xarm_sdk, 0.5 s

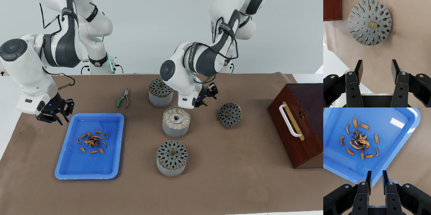R 599 -424 202, -1 0 -100, 50 -86 0, 21. L 482 197 159, -20 63 -75, 20 -72 -66, 50. Camera 1037 -77 865, -59 5 -80, 5 100 3
right.set_servo_cartesian([598.8, -424.4, 202.3, -179.7, 0.2, 30.1])
right.set_gripper_position(206)
left.set_servo_cartesian([482.2, 196.9, 159.4, -138.5, 1.1, 16.4])
left.set_gripper_position(489)

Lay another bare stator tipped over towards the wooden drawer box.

right.set_servo_cartesian([598.7, -424.3, 202.3, -179.7, 0.2, 30.2])
right.set_gripper_position(201)
left.set_servo_cartesian([366.9, 76.7, 190.0, -166.6, 1.4, 8.3])
left.set_gripper_position(488)
